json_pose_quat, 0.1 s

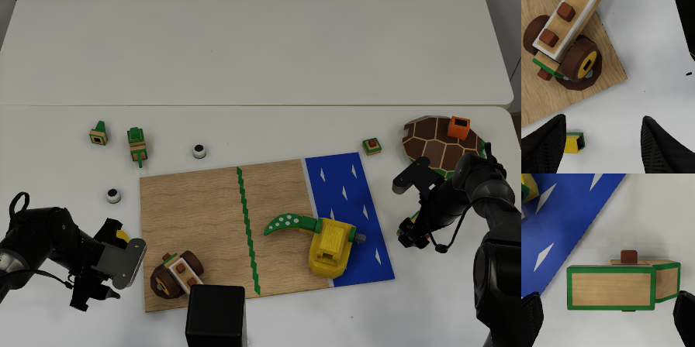R 370 -288 83, 18 19 -96, 73 -68 0, 86. L 209 224 133, 16 -27 -95, -94 26 -23, 49. Camera -239 -34 1082, 58 3 -82, 6 -100 0
{"right": {"position": [0.370, -0.288, 0.083], "rotation": [0.051, -0.908, -0.396, -0.123], "gripper": 0.086}, "left": {"position": [0.209, 0.224, 0.133], "rotation": [0.018, 0.588, -0.793, 0.157], "gripper": 0.049}}

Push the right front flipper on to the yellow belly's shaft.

{"right": {"position": [0.360, -0.312, 0.116], "rotation": [0.007, -0.914, -0.383, -0.137], "gripper": 0.087}, "left": {"position": [0.219, 0.229, 0.132], "rotation": [0.035, 0.657, -0.741, 0.135], "gripper": 0.048}}
